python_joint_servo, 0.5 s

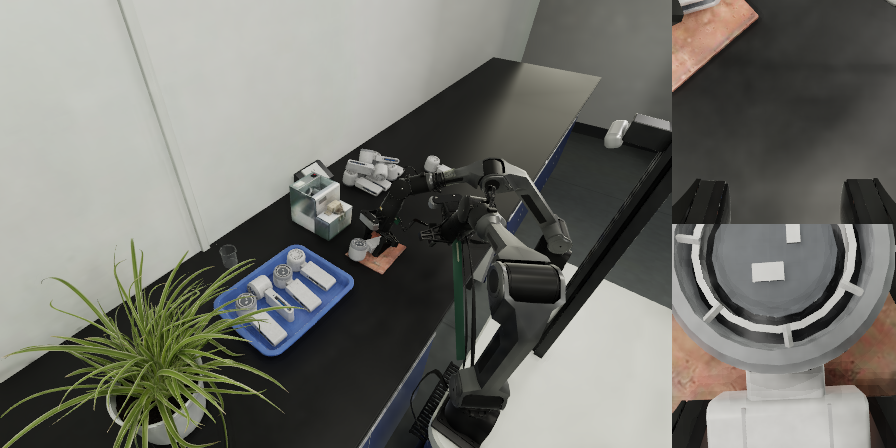R joints 24 137 -106 30 49 -63, 451 -5 20, 15 47 -87, 95 -32 -1, 44. L joints -54 90 -68 7 44 -17, 238 -12 163, 38 -33 -86, -67 -75 0, 40. Camera 0 741 842, 48 -60 -64, -78 -62 0
right.servo_j([0.423, 2.398, -1.849, 0.531, 0.863, -1.108])
right.gripper.move(0.044)
left.servo_j([-0.950, 1.573, -1.179, 0.116, 0.775, -0.293])
left.gripper.move(0.040)

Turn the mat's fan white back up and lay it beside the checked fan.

right.servo_j([0.419, 2.359, -1.855, 0.518, 0.883, -1.062])
right.gripper.move(0.000)
left.gripper.move(0.039)
